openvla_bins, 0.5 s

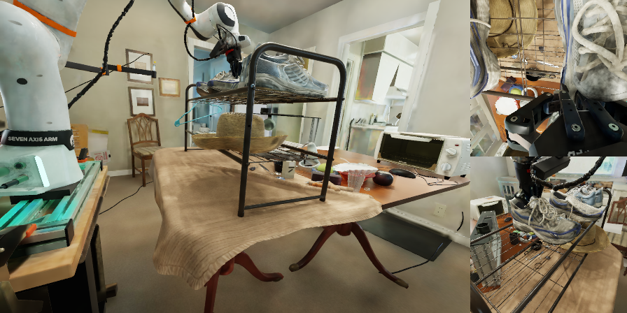R 15 -348 913, 15 99 9, -41 -2 91, 11. Camera 262, 6 -97 -23

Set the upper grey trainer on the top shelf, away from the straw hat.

128 132 130 128 128 128 0
